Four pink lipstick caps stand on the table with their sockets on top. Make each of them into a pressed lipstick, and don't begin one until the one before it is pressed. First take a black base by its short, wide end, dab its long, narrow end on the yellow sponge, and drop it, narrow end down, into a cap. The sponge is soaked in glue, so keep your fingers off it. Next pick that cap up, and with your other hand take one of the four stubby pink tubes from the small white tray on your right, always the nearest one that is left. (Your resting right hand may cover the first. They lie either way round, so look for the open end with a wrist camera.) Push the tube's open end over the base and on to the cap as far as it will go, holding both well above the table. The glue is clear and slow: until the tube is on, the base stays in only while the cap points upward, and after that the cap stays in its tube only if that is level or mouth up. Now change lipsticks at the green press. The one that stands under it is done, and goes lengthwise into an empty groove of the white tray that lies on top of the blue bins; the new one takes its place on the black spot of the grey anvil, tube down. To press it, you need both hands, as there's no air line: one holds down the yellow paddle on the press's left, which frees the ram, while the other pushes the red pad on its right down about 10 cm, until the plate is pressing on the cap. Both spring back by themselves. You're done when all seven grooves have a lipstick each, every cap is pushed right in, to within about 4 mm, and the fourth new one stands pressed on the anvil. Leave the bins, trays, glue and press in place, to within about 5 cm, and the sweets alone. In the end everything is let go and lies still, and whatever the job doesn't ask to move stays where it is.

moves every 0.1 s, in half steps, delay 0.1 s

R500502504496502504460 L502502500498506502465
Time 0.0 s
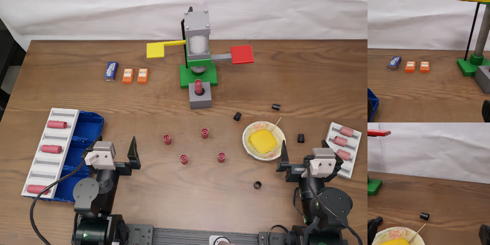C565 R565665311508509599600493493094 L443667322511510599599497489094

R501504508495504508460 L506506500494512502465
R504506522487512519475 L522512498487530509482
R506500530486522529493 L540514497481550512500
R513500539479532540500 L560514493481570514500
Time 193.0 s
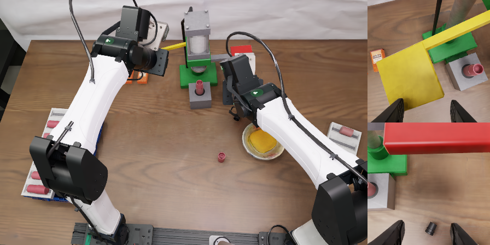C565 R529671356512575565599494489044 L474656371526581552593495463044

R517592491536574501500 L514454397540560477510
R517614493534576499500 L518482396538564475500
R514600497532566499500 L524510400534566475500
R510578503534556501500 L528524401536566473500
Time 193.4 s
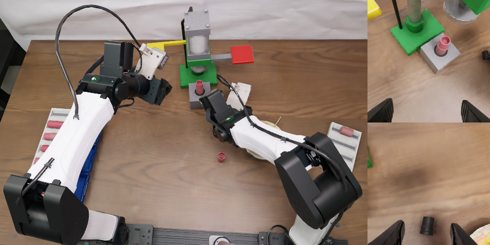C565 R531696351538568563590490457044 L476662353549573547578488438058

R503530512535538505500 L536534403538568471500
R495498516531522508500 L540538404540568471500
R488466521527512508500 L549538408542570469500
R487462517521506506500 L555540409542570469500
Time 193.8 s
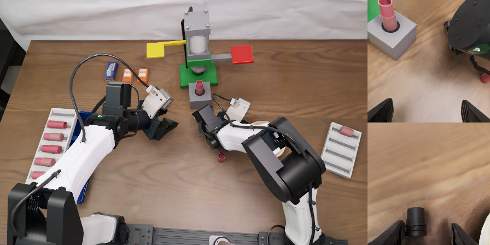C565 R533709350550562560580493440044 L481681335571563531552483416058

R485464515516502505500 L559546415542570469500
R483464515514500505500 L560560419538568471500
R483466513512500503500 L556548429534560473500
R483466513512500503500 L550530446532550475500
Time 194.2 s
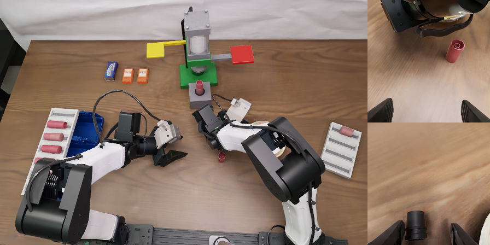C565 R533709350551561560579495439044 L488698318586550510519485403058

R485466513512500505500 L534498479530534479500
R487470515510500505500 L524480500527520484500
R491472513508500505500 L516464519527510486500
R491474513508500503500 L512460523523506488500
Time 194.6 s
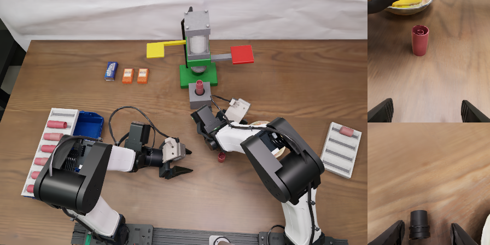C565 R533708351551560562579496439044 L492706309590544497502489401058

R491474513508500503500 L510462525521504490500
R493480511506500504500 L508462527521504492500
R496488504 L508462527519502492500
R498496502 L508462527519502492500
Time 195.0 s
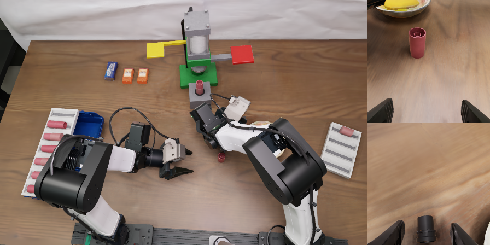C565 R532705352550558564579499438044 L493705309590542496501490401058

L508464527519502492500
L508466527518500495500
L506472524514500495500
L503482518508500497500
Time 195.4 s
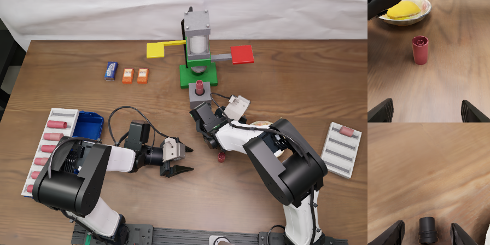C565 R532704352550558564579499438044 L493702310591540498500495400058

L501492508
L500498504
hold
hold
